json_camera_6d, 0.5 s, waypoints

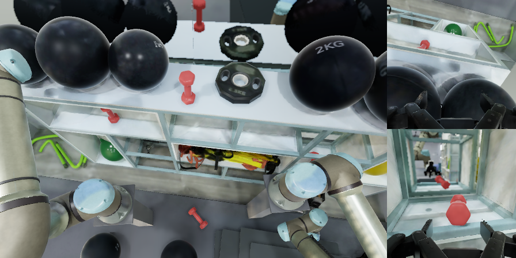R 671 302 1279, 33 -71 62, 94 28 -17, 78. L -595 -183 753, 1 -2 100, -100 7 1, 88. Camera 1629, -2 -46 -89
{"right": {"position": [0.671, 0.302, 1.279], "rotation": [0.052, -0.642, -0.765, 0.943, 0.284, -0.174], "gripper": 0.078}, "left": {"position": [-0.595, -0.183, 0.753], "rotation": [0.066, 0.998, 0.016, -0.998, 0.066, 0.008], "gripper": 0.088}}

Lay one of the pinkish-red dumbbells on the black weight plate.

{"right": {"position": [0.705, 0.247, 1.324], "rotation": [0.016, -0.614, -0.789, 0.929, 0.300, -0.215], "gripper": 0.079}, "left": {"position": [-0.595, -0.183, 0.753], "rotation": [0.066, 0.998, 0.016, -0.998, 0.066, 0.008], "gripper": 0.088}}
